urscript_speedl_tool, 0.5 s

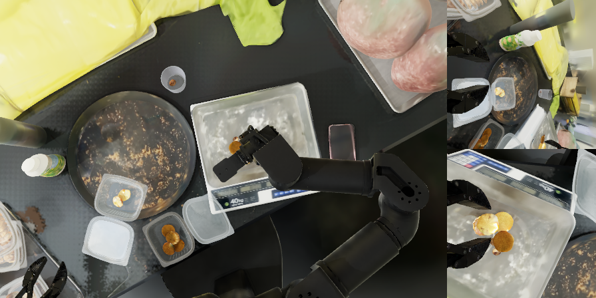R 83 1273 61, 0 100 -1, -60 1 80, 54. L -457 1180 -248, 22 57 79, 96 0 -27, 43. Camera 1396, 0 100 5, 100 0 0

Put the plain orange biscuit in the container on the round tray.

speedl(in_tool([0.000, 0.000, 0.003, 0.02, 0.00, 0.00]), a=5) # right
rq_move(142) # right
speedl(in_tool([0.000, 0.000, 0.000, 0.00, 0.00, 0.00]), a=5) # left
rq_move(149) # left
